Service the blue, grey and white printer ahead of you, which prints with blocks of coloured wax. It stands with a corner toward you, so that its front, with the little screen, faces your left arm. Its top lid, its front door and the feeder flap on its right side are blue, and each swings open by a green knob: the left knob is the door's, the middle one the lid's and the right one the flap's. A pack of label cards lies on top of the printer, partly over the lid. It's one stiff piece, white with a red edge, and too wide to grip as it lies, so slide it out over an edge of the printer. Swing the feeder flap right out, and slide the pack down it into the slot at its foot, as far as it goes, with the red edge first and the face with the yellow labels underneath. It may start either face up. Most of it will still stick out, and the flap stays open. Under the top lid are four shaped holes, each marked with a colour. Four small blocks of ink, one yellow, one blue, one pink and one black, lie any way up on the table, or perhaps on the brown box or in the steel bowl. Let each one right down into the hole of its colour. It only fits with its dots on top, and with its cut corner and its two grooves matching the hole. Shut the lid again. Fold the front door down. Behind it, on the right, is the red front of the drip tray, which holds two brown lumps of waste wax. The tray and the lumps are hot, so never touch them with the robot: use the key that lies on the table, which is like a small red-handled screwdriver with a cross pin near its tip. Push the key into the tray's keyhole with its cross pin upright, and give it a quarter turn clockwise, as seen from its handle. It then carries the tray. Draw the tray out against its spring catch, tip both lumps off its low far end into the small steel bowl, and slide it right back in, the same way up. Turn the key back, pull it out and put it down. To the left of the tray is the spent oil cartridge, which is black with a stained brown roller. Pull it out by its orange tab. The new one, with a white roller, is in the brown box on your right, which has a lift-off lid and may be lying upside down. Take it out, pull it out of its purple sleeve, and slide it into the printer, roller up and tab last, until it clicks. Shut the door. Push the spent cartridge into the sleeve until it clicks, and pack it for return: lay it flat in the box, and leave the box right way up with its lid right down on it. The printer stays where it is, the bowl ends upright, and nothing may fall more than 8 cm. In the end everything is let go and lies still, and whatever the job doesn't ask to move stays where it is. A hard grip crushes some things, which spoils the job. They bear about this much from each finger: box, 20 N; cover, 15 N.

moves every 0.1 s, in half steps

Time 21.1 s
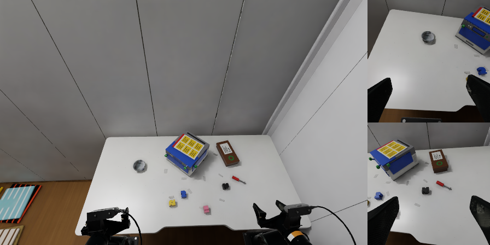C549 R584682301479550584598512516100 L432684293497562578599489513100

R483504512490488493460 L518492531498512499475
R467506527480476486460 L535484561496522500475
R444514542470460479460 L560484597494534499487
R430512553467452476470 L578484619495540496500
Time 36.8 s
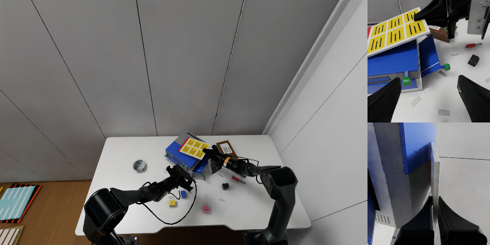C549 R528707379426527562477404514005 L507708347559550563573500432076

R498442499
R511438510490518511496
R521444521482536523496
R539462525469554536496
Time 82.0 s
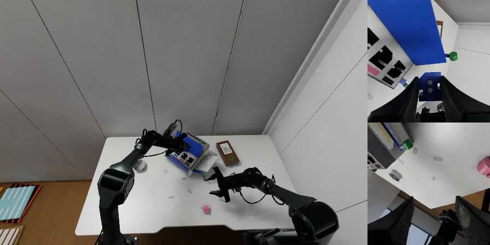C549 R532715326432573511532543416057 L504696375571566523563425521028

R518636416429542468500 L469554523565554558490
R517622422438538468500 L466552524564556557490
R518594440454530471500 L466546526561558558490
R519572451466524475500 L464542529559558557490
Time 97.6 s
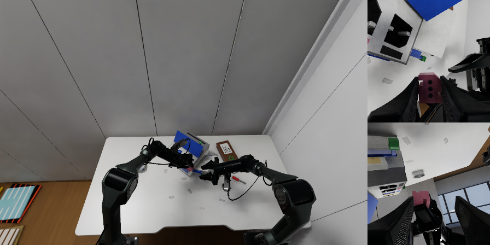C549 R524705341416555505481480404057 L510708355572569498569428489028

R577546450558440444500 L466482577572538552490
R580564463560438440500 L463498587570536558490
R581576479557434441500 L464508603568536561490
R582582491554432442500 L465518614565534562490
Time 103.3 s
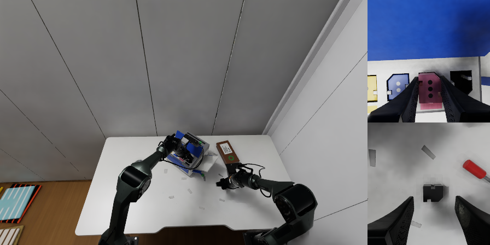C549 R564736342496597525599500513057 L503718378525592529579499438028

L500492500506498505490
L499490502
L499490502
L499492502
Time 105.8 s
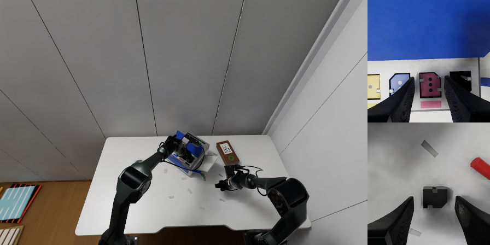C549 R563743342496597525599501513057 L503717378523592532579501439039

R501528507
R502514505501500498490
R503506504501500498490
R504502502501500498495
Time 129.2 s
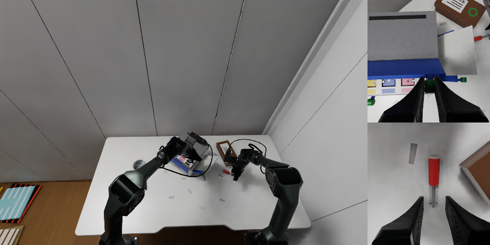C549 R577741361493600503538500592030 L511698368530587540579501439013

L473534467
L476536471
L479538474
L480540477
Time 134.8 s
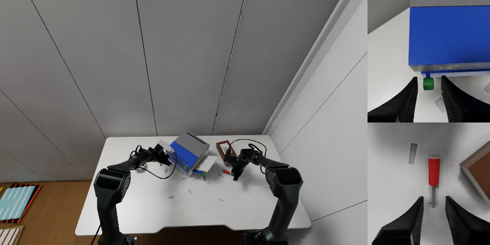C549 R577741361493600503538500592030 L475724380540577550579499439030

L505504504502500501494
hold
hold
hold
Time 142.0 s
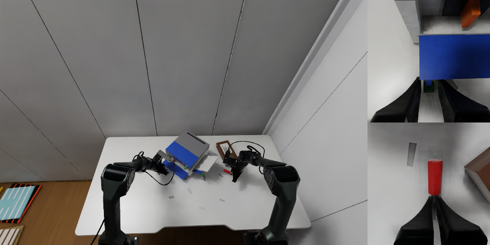C549 R576744361493600503538500592005 L469744372531586540580499440024

R474476499528466491495 L497500501503502504510
R455486492545444488495 L488480492503502504505
R441486489555430487495 L480458482
R432480481561420489495 L478458476496488503500
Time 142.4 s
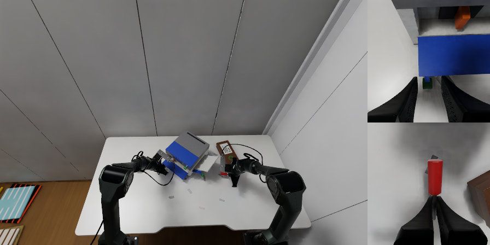C549 R569741358494597523510477597005 L468741371531586540579500439031

R424474474563418494495 L482468473492476503500
R405476463557416501495 L481478475490460502500
R387478455551414504495 L482480478493452501500
R370486451537418507495 L492488476506446496500
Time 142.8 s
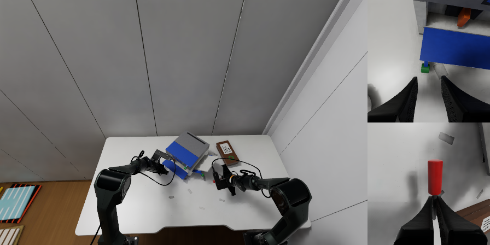C549 R554738350478587544467451581005 L466737366522589540590497456031

R365494449527424508495 L500498473520442490500
R360500449515434514495 L493500483525452490500
R405506463507458512495 L497494492524466483500
R450508478501480507495 L511488496520484476500
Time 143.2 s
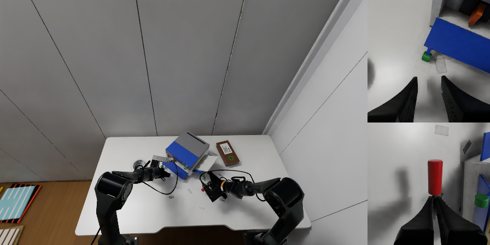C549 R536737343459582541445442560005 L466738362515584552598495480031

R435508473502476510495 L526484488528482460500
R398508467499472521495 L537474473519482436500
R365506462497466534495 L545464466509482416500
R348494474491476551495 L555458446486488405500
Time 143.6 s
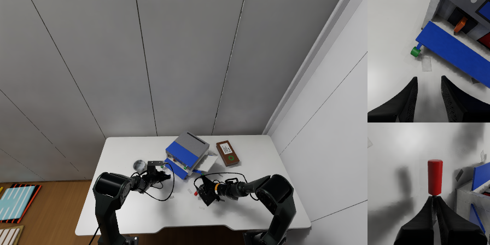C549 R522739338446577534443437553005 L470736357534572560593465490031

R344484483487486560495 L559458428471496402500
R355476488481494564495 L557462399451502408500
R369474491479496563495 L554464382439508413500
R399476489479498554495 L546468376435510427500
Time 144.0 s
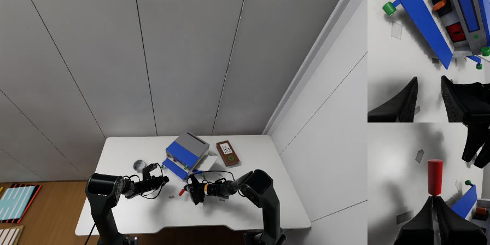C549 R500737336423559526464427558005 L478731342565562544565425508031

R420480486481496544495 L539468377436512438500
R452486490489496528495 L528472400447510457500
R472490493495496515495 L521476419457508469500
R485494495497498507495 L513482449475506479500
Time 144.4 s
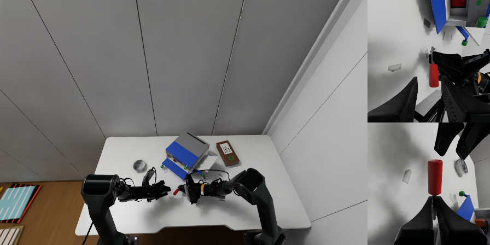C549 R494736335416550523473427562005 L482729328580555524549417529031

R487496494497498505495 L509486471486504487500
R487496494497498505495 L505488485495502491500
R488496497499498506495 L505490489499502493500
R490496497 L504490491499502493500
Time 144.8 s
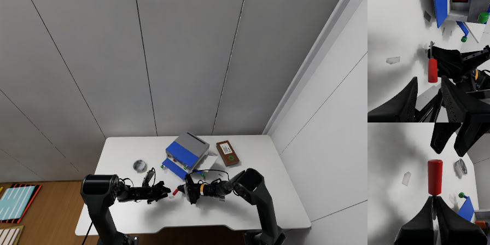C549 R493735335415549522474427563005 L482728326581554522546417531031

R495498497 L505492489499502493500
L504494491
L503496493
hold
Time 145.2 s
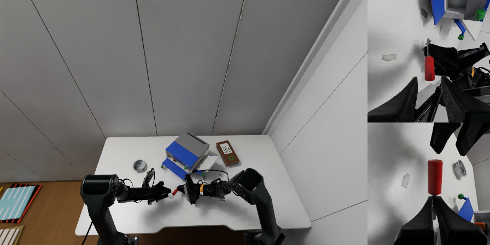C549 R493735335415548522475426563005 L483727326583552522544416532031

hold
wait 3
L511508505
L523514509
L531520515502500501500
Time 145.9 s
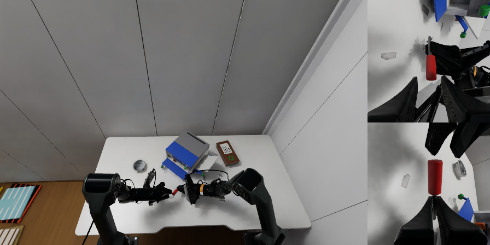C549 R493735335415548522475426563005 L485728325583552520545416532031

L536520522
L531516524
L523512522
L514508518502498501495
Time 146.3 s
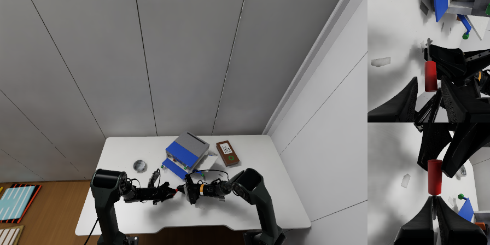C549 R493735335415548522475426563005 L489731326583552521545416531030

L507504514501500503495
L503502512
L502502510
L501502507
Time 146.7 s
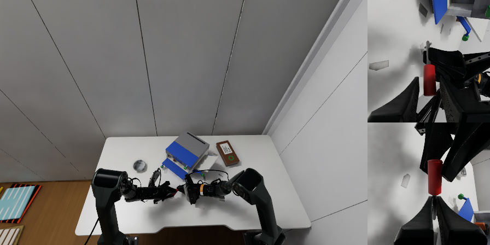C549 R493735335415548522475426563005 L490731327583552521545416531027

L501502507
L500502504502500501494
L501502503502500501494
L499500502
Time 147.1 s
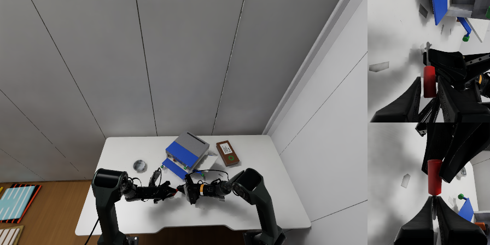C549 R493735335415548522475426563005 L490731328583552521545416531022

hold
hold
hold
L499500502500500500478
L499500502500498500478
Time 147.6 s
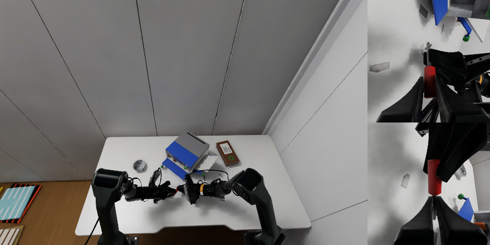C549 R493735335415548522475426563005 L490731328583553521546416530015

L500500500500498500485
L500500500500500500485
L500500500500500500485
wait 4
R500500500500500500514
R500500500500500500509
R500500500500500500517
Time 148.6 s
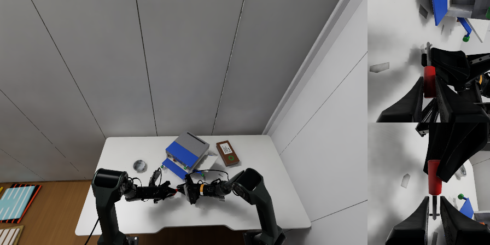C549 R493735335415548522475426563017 L490731328582553521546416530015

R500500500500500500511
R515492496500500500506
R530486492
R543478489 L491480523528504502490
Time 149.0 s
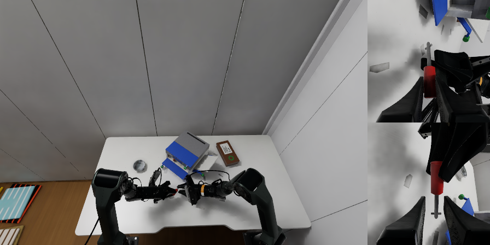C549 R494734333415548521474427563025 L490731328582553521546416529015

R549474490 L482462547556508504490
R551448513496516498540 L484472570576512512490
R552424536491530496540 L489488583583512517490
R566404565481552498540 L503512590583514526490
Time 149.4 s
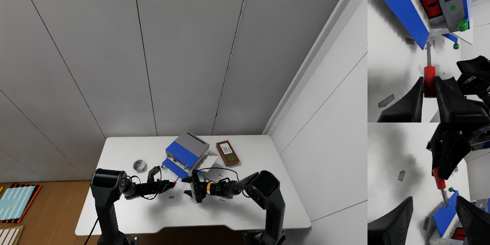C549 R501724336416548527479427565066 L487729339580548535554416493015

R586402585473568500540 L512532590578516535490
R604418607467578509527 L519524571553516523490
R612432622463582518510 L516514554528518511490
R617444631464582525500 L515508543510518503490
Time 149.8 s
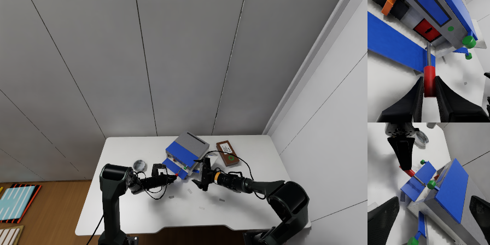C549 R516710353429550550512438578099 L490733351578547542561430464015

R619444637467582531500 L517506535503520499490
R625452633471580533500 L512506526500518500490
R629460628473578534500 L508506520498514499490
R639474622473576529500 L505504509498508499490
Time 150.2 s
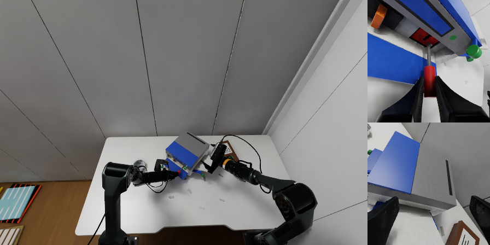C549 R535702375448548570555456571099 L492734356582546535557430458015

R643488617473576525500
R648518608466574515500
R650542599460574510500
R643580577445570505500
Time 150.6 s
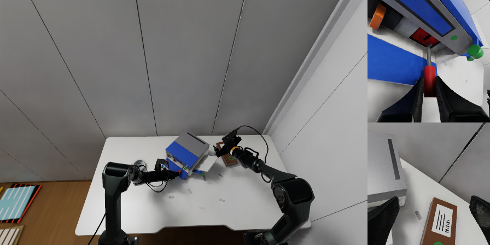C549 R558704394474557578583472549099 L493734356582546534557430457015

R632608559432564503500
R594622525425548504500
R560620500422532509500
R526594483436518514500
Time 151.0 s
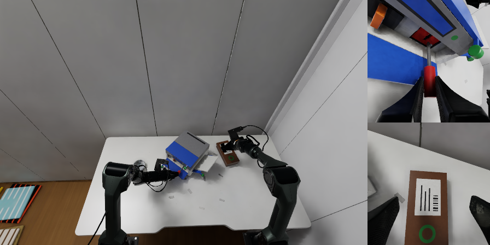C549 R573722400491583555594489532099 L492734356582546533557429458015

R506568478448510515500
R500536482471504510500
R500514487484502506500
R502504492492500503500
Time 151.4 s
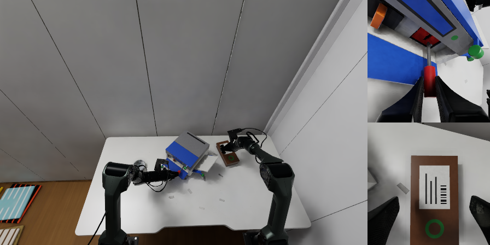C549 R573728398488590541595499530099 L492734356582546533557429458015

R503502495
R503502495
R503502493
R504502495
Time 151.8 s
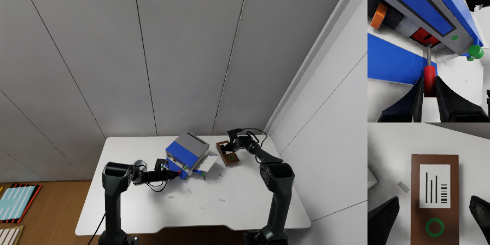C549 R573729398488591540595500531099 L492734356582546533557429458015

hold
hold
hold
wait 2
L502500505
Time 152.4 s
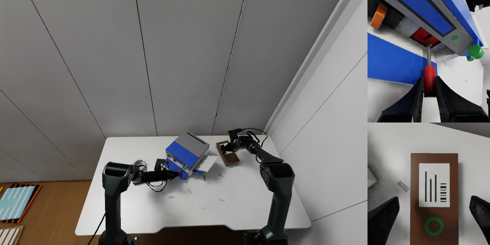C549 R573729397487591539595500530099 L492734356582546533557429458016

L506500512500504500490
L506500512
L505500509
L505502504
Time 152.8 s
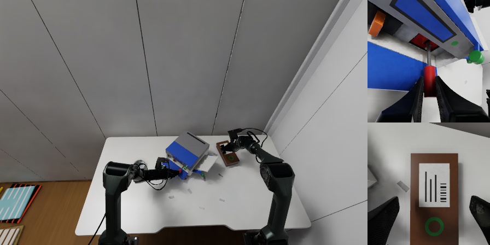C549 R573729397487591539595500530099 L493733358583545532555429456016

L503502504
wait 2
L498504499
L498504499
L500504500
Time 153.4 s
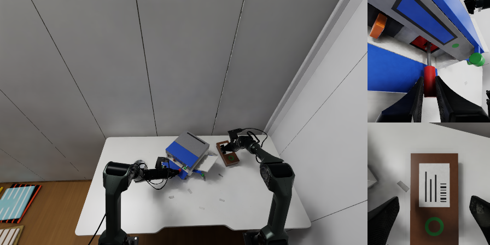C549 R573729397487591539595500530099 L493733359583545532556429457016

hold
hold
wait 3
L504498500
L506496501
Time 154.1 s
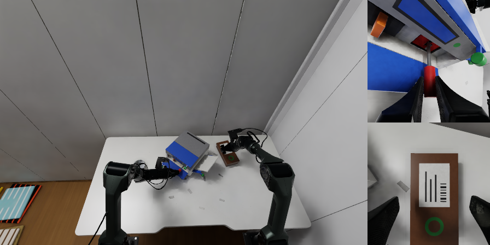C549 R573729397487591539595500530099 L493734359583546532556429457016

L507496503
L508496506
L508496511
L509496513
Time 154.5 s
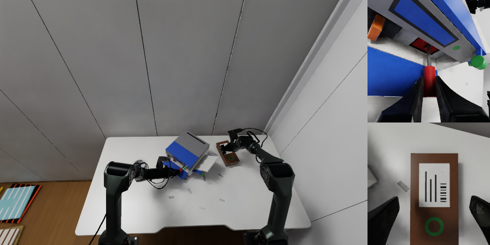C549 R573729397487591539595500530099 L495734360583546532556429457016

L509496513
L509498513
L506498510
L504498506
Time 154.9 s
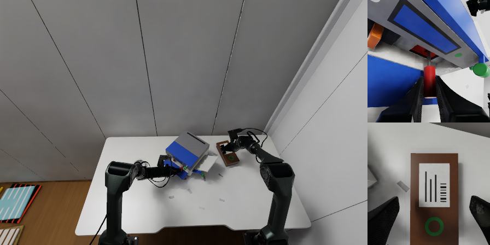C549 R573729397487591539595500530099 L496734361583546532556429457016

hold
hold
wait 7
L502498501516500519490
L500498500529500536490
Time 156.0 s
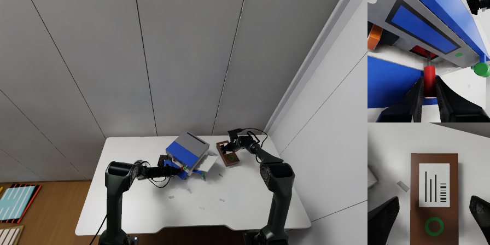C549 R573729397487591539595500530099 L496734361580549534559434454016

L500498500538500549490
L501496498541498553490
L501496498541498553490
L501496498543498554490
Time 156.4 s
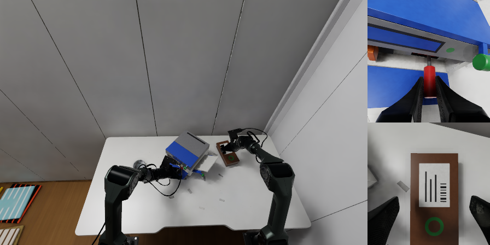C549 R573729397487591539595500530099 L496733361564562546574466442016

L501496498544498552490
L501496498544498552490
L499496497543498554490
L499496497543498554490
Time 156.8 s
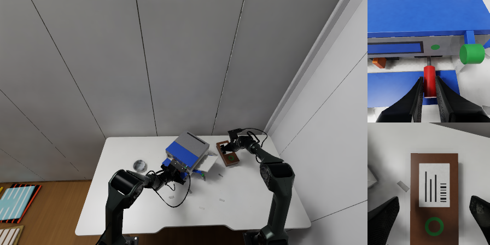C549 R573729397487591539595500530099 L496733361544565562579504439016

L499496497543498554490
L498494499543498554490
L496496498544500556490
L496496498546500557490
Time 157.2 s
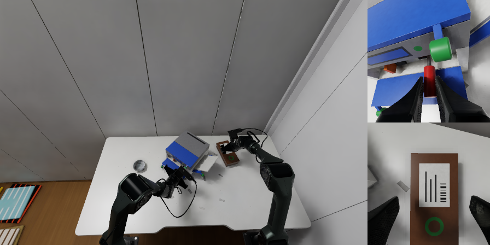C549 R573729397487591539595500530099 L496733361525559577572541445016

L496496498546500557490
L497494496544500556490
L499494497530500539490
L498494499515500520490
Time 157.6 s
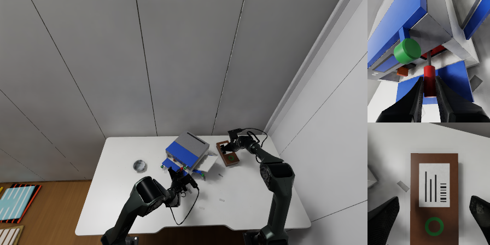C549 R573729397487591539595500530099 L496733361511547588557569456016

L498496499505500507490
L498496499
L498496499
L498496499
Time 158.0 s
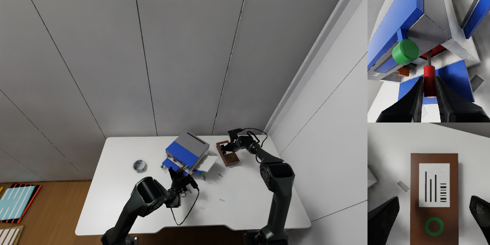C549 R573729397487591539595500530099 L496733361511546588556571456016

hold
hold
hold
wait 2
L494502495
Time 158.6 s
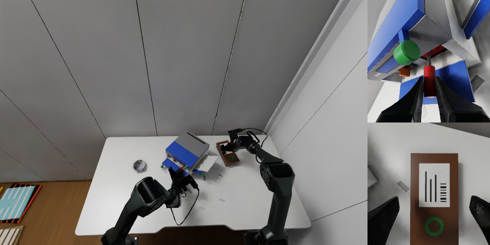C549 R573729397487591539595500530099 L496732361510546588555571457016

L488504492
L476506475
L469504463
L460504454
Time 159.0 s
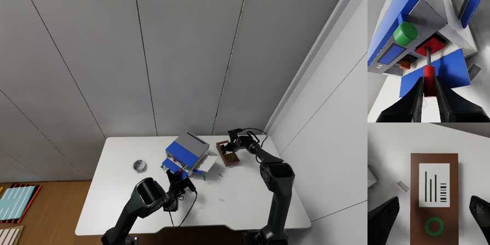C549 R573729397487591539595500530099 L493733357510545589554572457016

L459502452
L458498449496500498490
L454492447494500499490
L455478450492504503490
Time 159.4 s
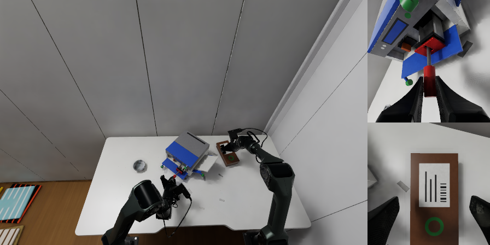C549 R573729397487591539595500530099 L485732348510547588553572455016

L455468454491508505490
L458464458490512506490
L459462460488516507490
L448470484491510505490
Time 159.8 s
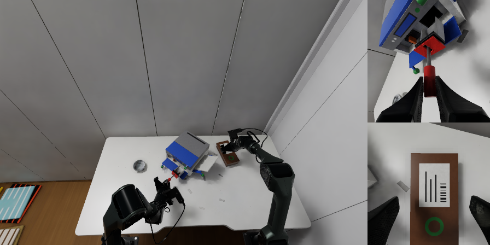C549 R573729397487591539595500530099 L478725341514551585548572449016

L435480506496502503490
L415486519499496502490
L403484522502494501490
L398488524501494498490
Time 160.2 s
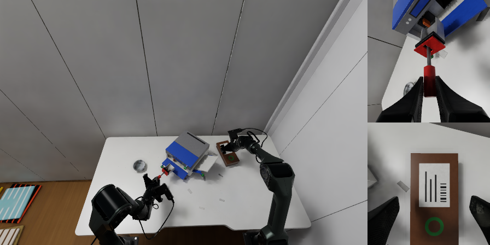C549 R573729397487591539595500530099 L464722344511551585547573450016

L398492527501492498490
L400496532501492498490
L401502535500492500490
L397506530498492499490
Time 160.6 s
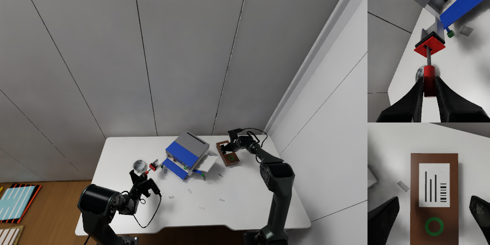C549 R573729397487591539595500530099 L446721349506550586550573454016

L395510525496492498490
L393516515495492497490
L392518504495494497490
L401520493493494497490
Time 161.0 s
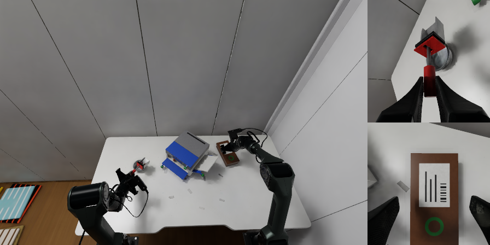C549 R573729397487591539595500530099 L427723351502552586553572455016

L412518485493496497490
L433516483494496495490
L449514482494496495490
L470510488495498497490
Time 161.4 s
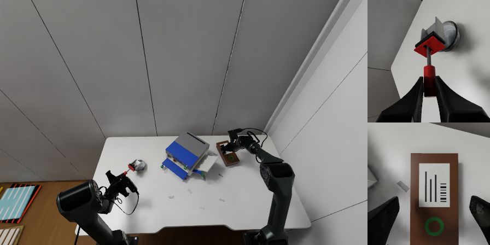C549 R573729397487591539595500530099 L417725349501553585555570455016

L485508495
L490506497
L491506500
L491506500
